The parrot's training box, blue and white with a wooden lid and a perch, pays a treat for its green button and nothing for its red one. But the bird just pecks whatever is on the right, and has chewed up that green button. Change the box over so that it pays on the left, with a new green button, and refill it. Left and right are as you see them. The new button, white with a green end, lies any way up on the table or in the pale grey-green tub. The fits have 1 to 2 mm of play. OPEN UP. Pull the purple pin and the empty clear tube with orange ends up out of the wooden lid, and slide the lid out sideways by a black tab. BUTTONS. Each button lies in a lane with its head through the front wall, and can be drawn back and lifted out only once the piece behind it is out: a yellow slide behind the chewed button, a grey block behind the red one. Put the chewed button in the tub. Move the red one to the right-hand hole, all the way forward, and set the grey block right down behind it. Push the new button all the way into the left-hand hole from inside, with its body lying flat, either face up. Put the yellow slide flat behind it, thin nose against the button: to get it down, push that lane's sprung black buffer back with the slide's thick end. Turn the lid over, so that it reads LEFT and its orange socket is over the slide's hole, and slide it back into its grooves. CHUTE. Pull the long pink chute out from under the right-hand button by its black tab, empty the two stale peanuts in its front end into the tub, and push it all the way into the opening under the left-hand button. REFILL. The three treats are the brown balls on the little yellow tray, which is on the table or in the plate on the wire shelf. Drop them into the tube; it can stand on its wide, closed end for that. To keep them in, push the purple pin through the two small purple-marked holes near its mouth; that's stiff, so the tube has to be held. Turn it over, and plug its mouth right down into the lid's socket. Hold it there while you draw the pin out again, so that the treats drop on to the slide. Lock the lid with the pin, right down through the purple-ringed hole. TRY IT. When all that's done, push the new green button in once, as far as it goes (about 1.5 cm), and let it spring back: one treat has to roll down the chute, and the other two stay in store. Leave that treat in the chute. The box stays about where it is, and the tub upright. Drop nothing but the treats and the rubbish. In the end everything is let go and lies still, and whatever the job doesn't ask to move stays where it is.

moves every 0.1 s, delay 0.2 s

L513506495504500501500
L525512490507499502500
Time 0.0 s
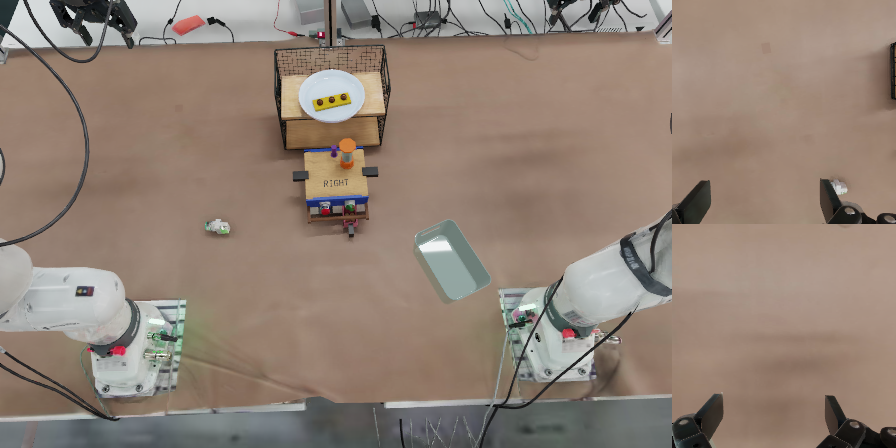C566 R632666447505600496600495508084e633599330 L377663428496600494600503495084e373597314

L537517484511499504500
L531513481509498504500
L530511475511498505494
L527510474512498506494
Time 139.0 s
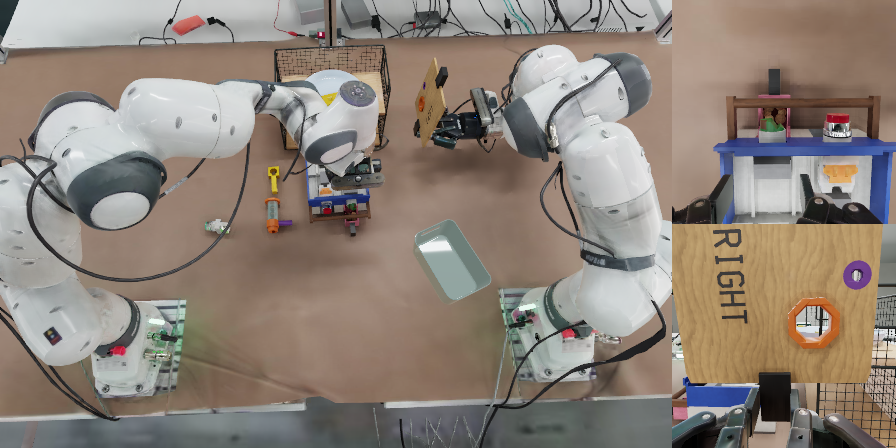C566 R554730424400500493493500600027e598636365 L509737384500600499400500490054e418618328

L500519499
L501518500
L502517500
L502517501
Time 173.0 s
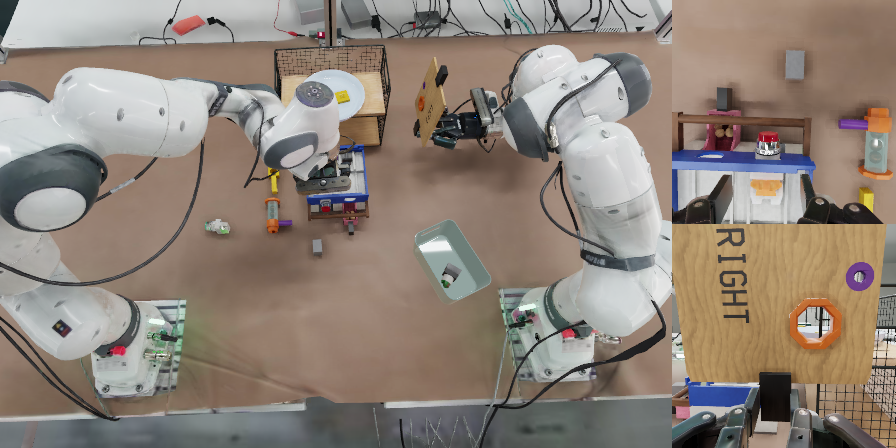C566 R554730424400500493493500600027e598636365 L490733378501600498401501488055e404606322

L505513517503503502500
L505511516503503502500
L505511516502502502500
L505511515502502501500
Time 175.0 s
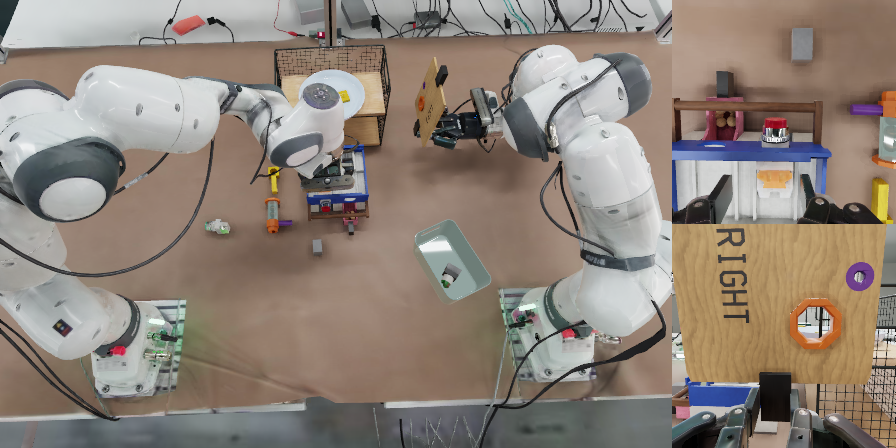C566 R554730424400500493493500600027e598636365 L492737383500600500400500490055e407610327

L496501497
L497500498
hold
hold
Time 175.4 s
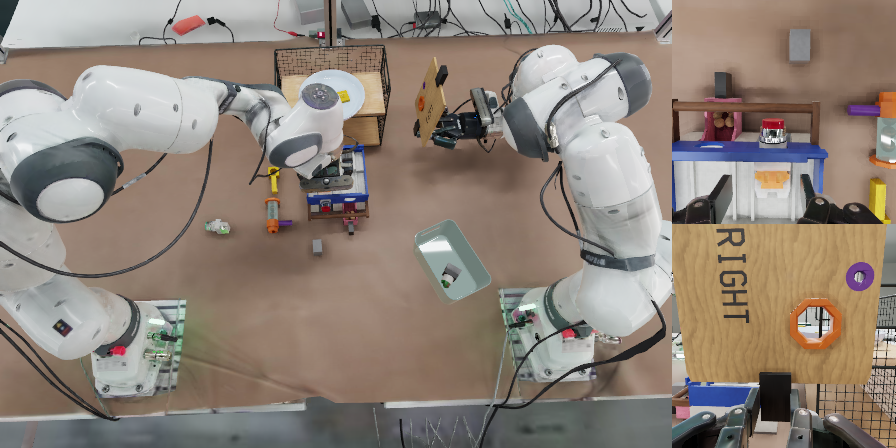C566 R554730424400500493493500600027e598636365 L492737382500600500400500490055e406610326

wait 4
L499504502500501500500
L498506505500502501500
L498507505
L500508504
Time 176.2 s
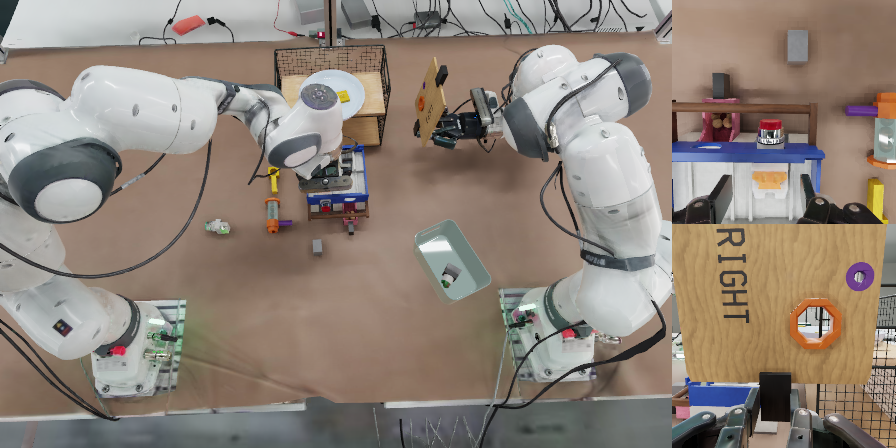C566 R554730424400500493493500600027e598636365 L491737382500600500400500491055e406609326

L501508503
L502509502
L503514502
L503519503
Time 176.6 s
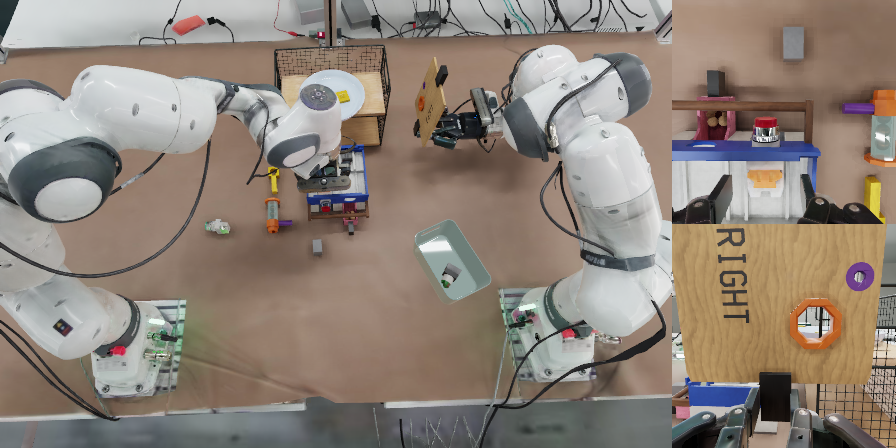C566 R554730424400500493493500600027e598636365 L490737383499600500400499491055e406609326

L504521503
L506520504
L506520505
L507519506
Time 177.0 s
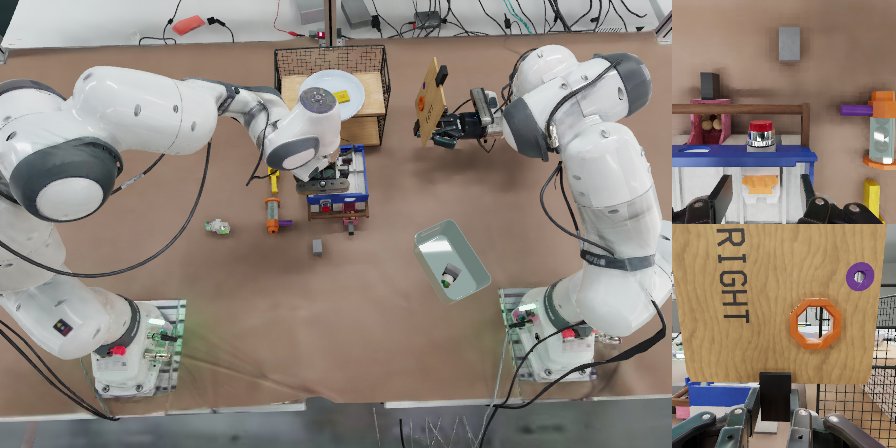C566 R554730424400500493493500600027e598636365 L489739382498600500400498492055e406610327

L506519506
L506520506
L506520506
L506518506
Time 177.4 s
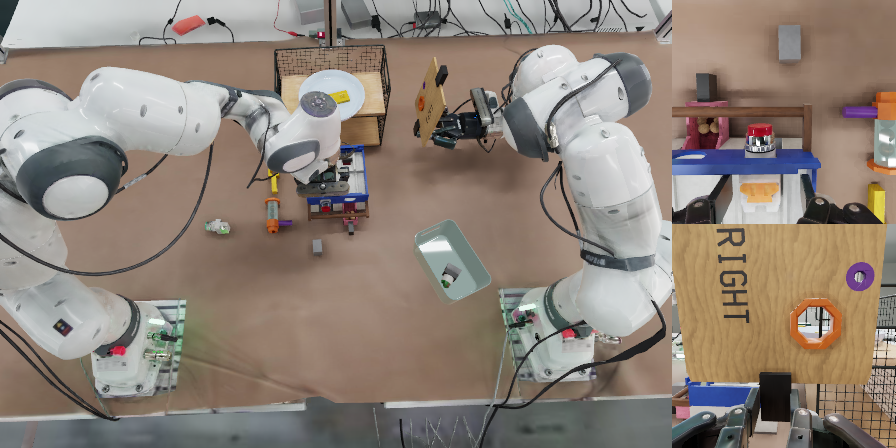C566 R554730424400500493493500600026e598636365 L489742382498600500400498492055e407611328

L506515506
L505512507
L505511507
L505510507
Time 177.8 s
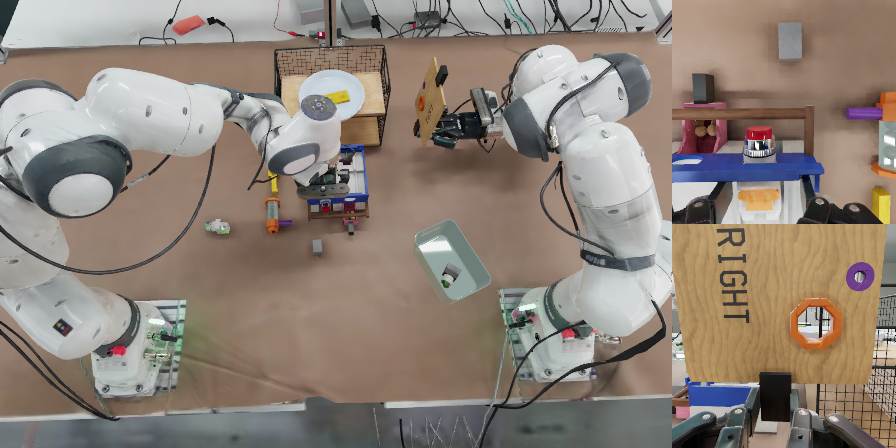C566 R554730424400500493493500600026e598636365 L489744381499600499400499493055e408612329

L505510506
L506507504500500499460
L505505502500500500460
L504502502500500500460
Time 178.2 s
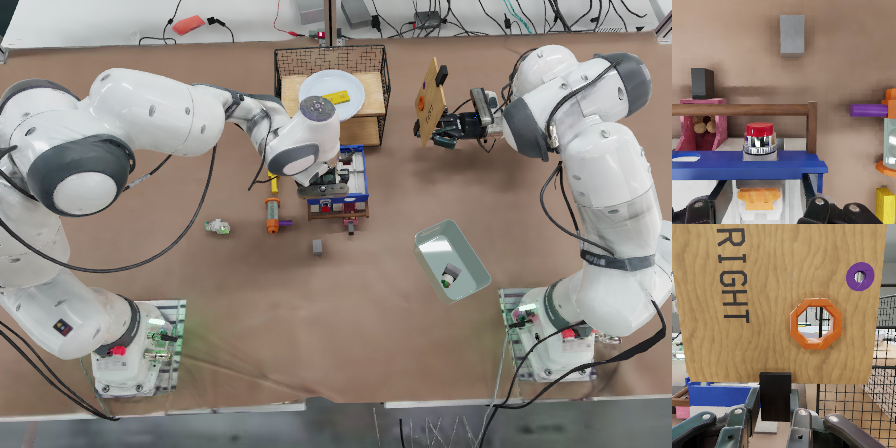C566 R554730424400500493493500600026e598636365 L490746383500600500400500492054e408612329

L502500500500501501462
L500500499500501501462
L500500499500500501463
hold
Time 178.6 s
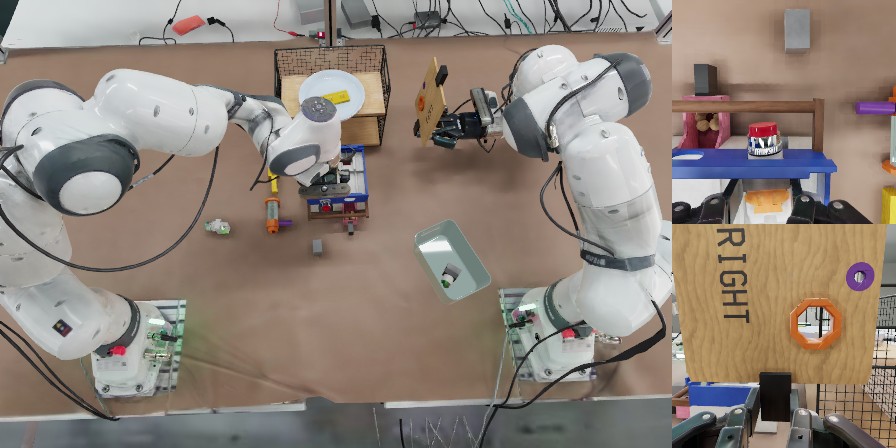C566 R554730424400500493493500600026e598636365 L491747383500600500400500492038e409613330

hold
hold
hold
hold
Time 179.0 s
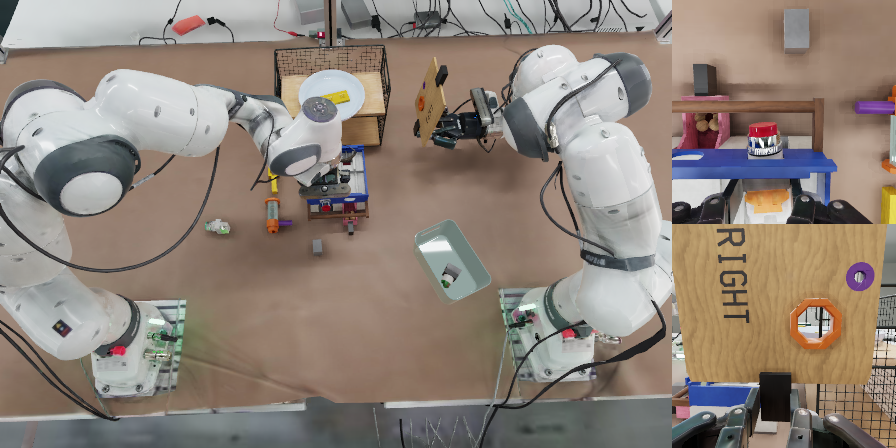C566 R554730424400500493493500600026e598636365 L491747383499600500400500492038e409613330

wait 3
L500500501500502500490
L500499504500503500490
L500499506499504500490
L500499509499505500490
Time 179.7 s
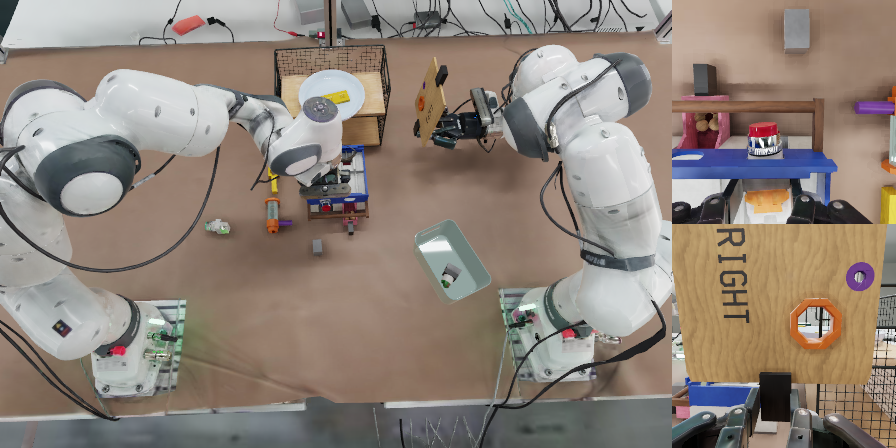C566 R554730424400500493493500600026e598636365 L491747383499600500400499492038e409613330

L499498513499506499490
L499498516500506499490
L498498520500505499490
L498498523500504499490
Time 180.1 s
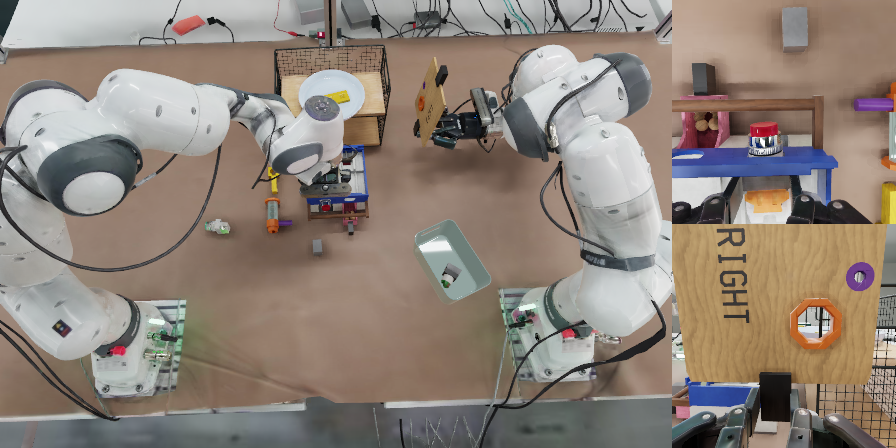C566 R554730424400500493493500600026e598636365 L491747384498600500400498494038e410614331

L498498524500504499490
L498498525500504499490
L498498520499503499490
L498498515499503499490
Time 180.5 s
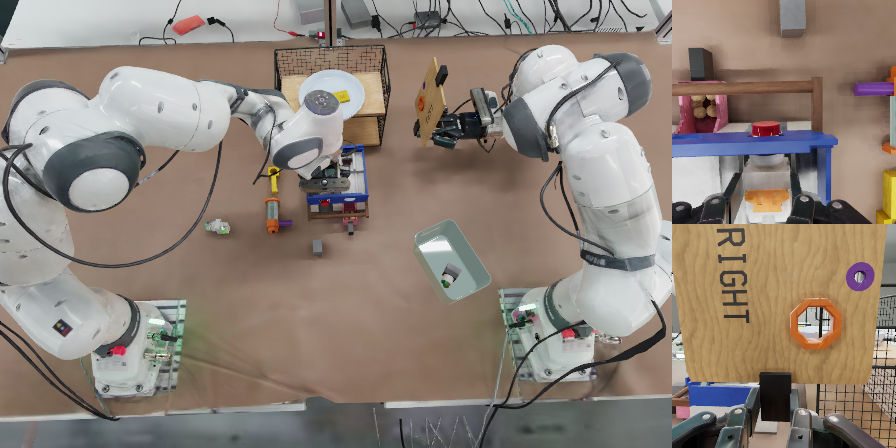C566 R554730424400500493493500600026e598636365 L490747388498600500400498495037e410615332

L498498511499503499490
L498498508499503499490
L498486508500503498490
L498474507500503498490
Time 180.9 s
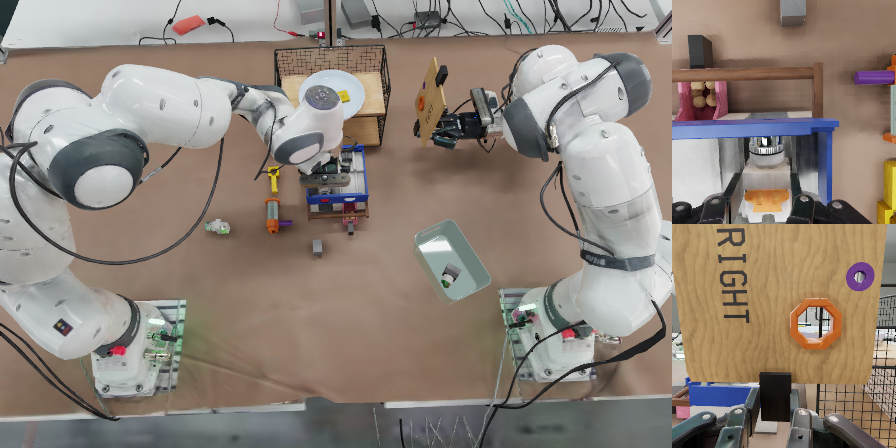C566 R554730424400500493493500600026e598636365 L490747391498600500400498495037e410616333

L505466506499503499490
L511460501
L526465498
L538472496499502497490
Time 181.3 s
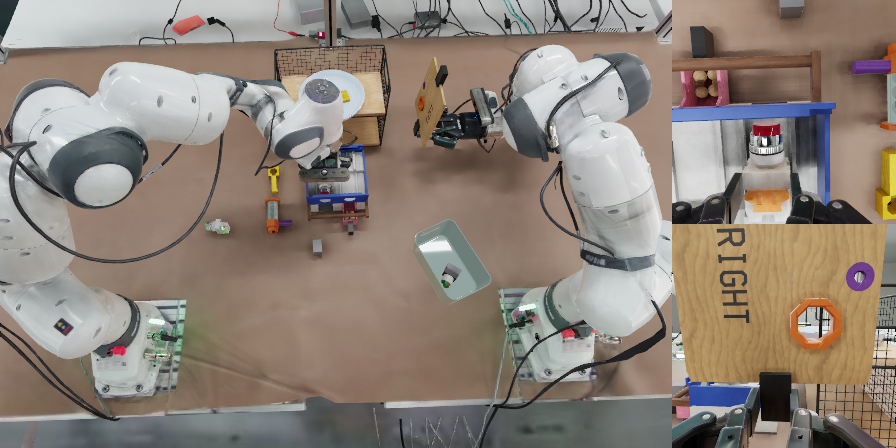C566 R554730424400500493493500600026e598636365 L491744394498600500400498496037e410616334

L538481495
L537491495
L533498496
L527500497
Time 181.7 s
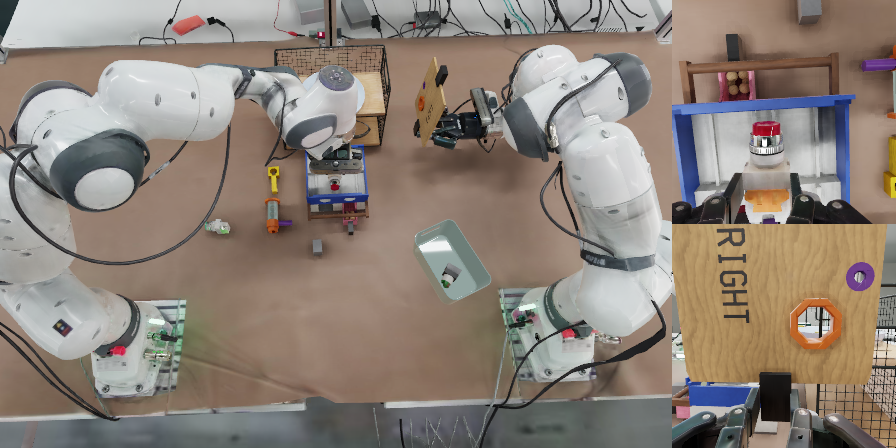C566 R554730424400500493493500600026e598636365 L499736394498600501400498499037e411617333

L518504498
L511505498
L506506498
L504502498
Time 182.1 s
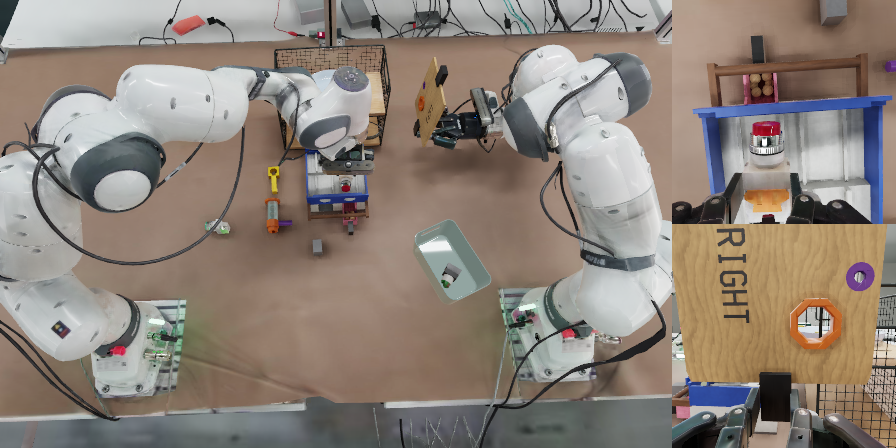C566 R554730424400500493493500600026e598636365 L506738394499600500400499500037e415621335

L504501499
L504501499
L505502499
L505503500
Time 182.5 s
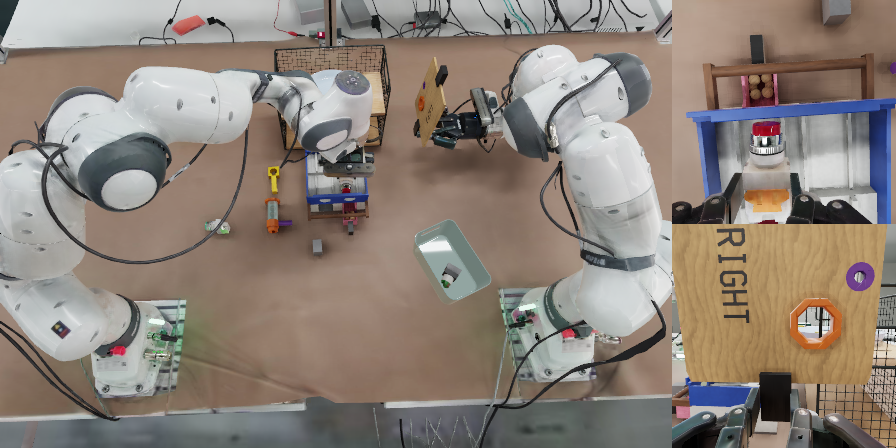C566 R554730424400500493493500600026e598636365 L506741394498600499400498499037e416622336

L506502500
L506500501
L506497501
L506495501502499498490
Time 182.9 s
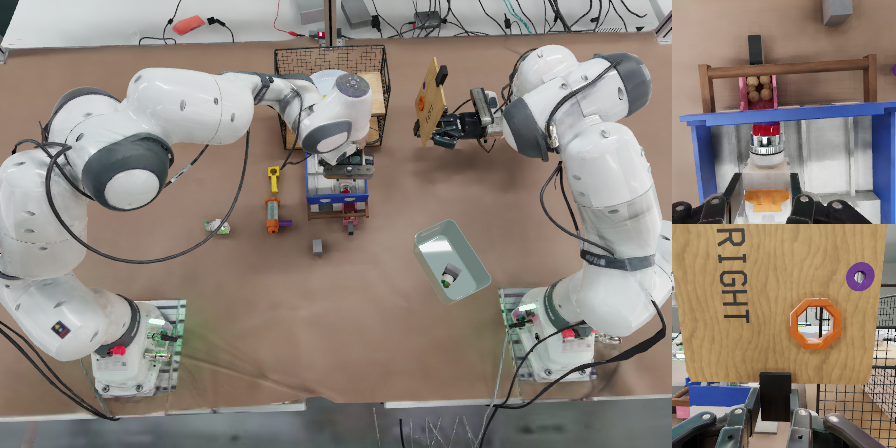C566 R554730424400500493493500600026e598636365 L505743393498600498400498499037e417623336

L506494502502499498490
L504495501
L502496500
L500497500
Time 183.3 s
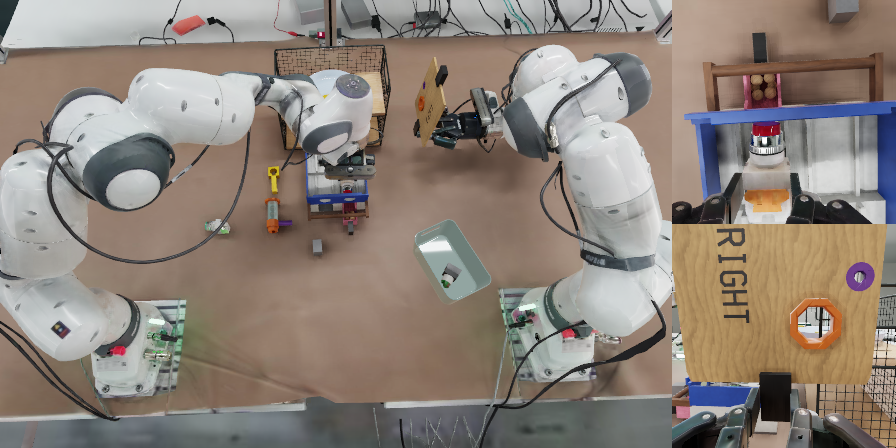C566 R554730424400500493493500600026e598636365 L507743394499600499400499499037e417624337

L498497499
L498498499
L498498499
L498498499
L498498499
L498498499
L498498499
L497498499
L497499499
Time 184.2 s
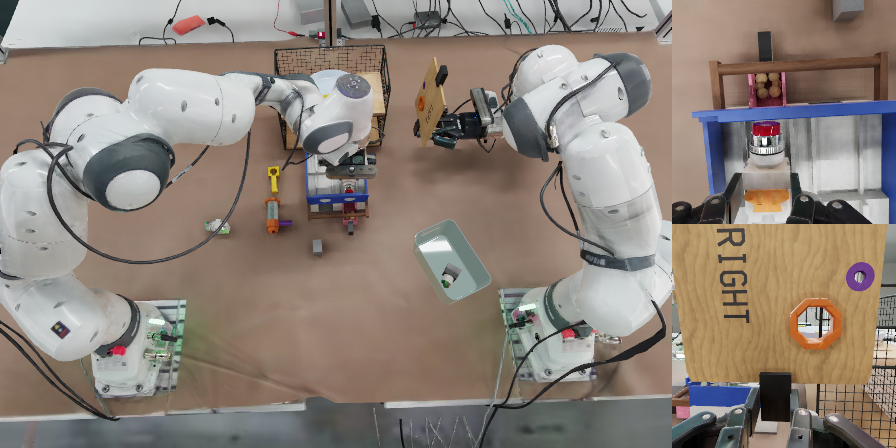C566 R554730424400500493493500600026e598636365 L507743394500600500400500498037e417623336

L497500499
L497501498
L497501498
L497501498500499501490
L498501497500498500490
L498502497501497500490
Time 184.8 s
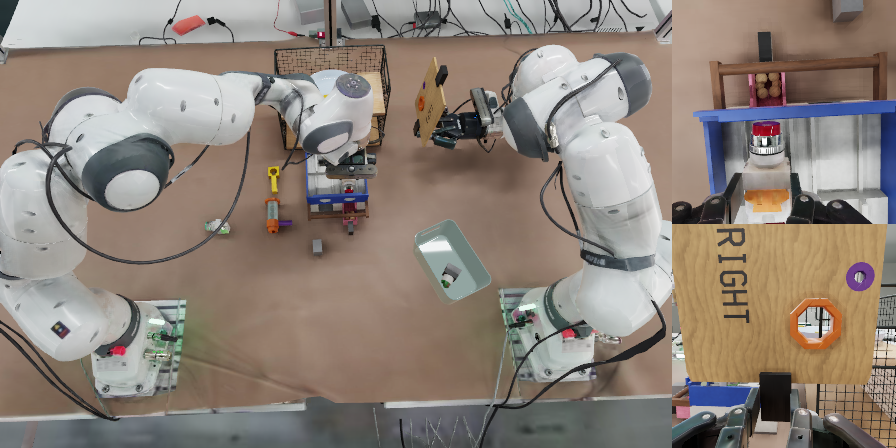C566 R554730424400500493493500600026e598636365 L507743394500600500400500498037e417623336

L499502497501497500490
L500501498
hold
hold
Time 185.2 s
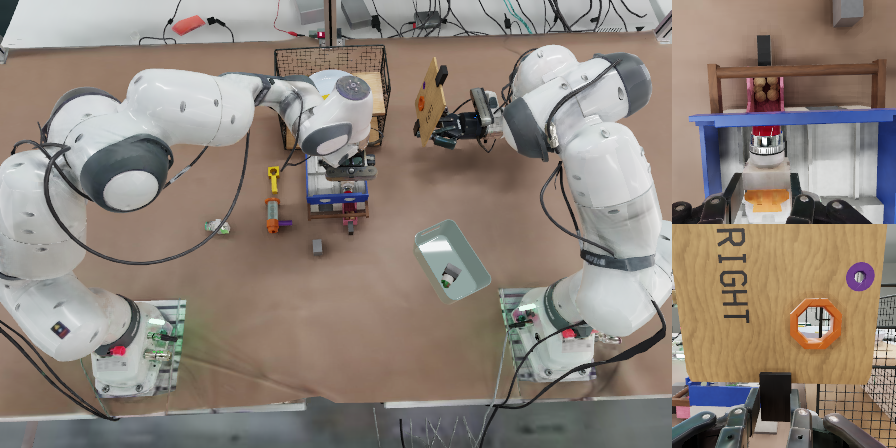C566 R554730424400500493493500600026e598636365 L506743393499600500400499496037e417623336

L502501501
L502503501
L502505501
L501507500
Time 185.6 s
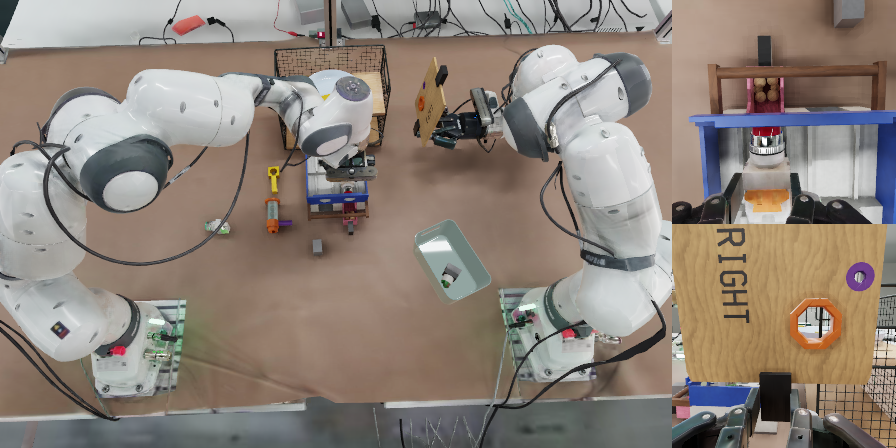C566 R554730424400500493493500600026e598636365 L506743393499600500400499495037e417623336

L501509501
L502510501
L502511501
L503509501
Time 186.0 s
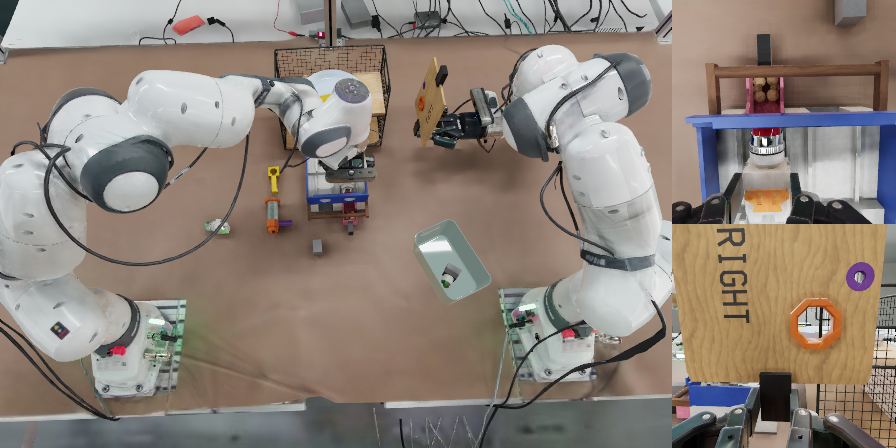C566 R554730424400500493493500600026e598636365 L506744393499600501400499495037e417623335

L504508501
L505507501
L505507501
L505507498
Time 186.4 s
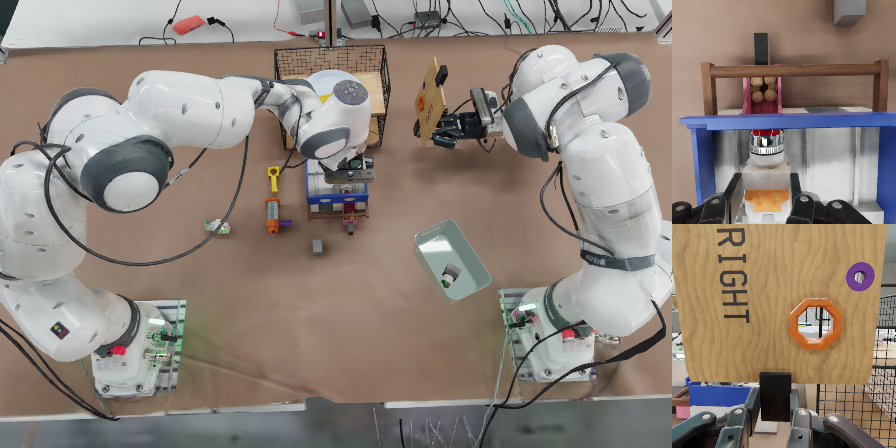C566 R554730424400500493493500600026e598636365 L506745393499600501400499495037e417623335

L505507495
L505507494
L505506491
L504506489
L504505489
L504505489
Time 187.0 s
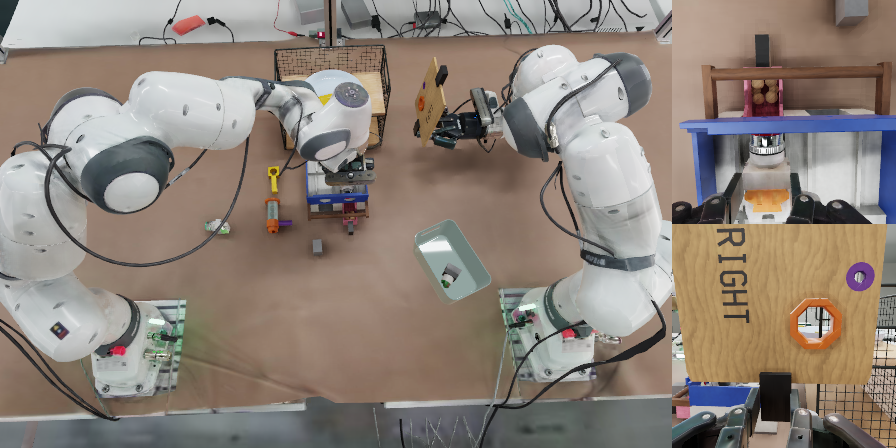C566 R554730424400500493493500600026e598636365 L506745392499600501400499495037e417623335

L503504489
L503504489
L503504489
L503504489
L503504489
L503504490
L502503491
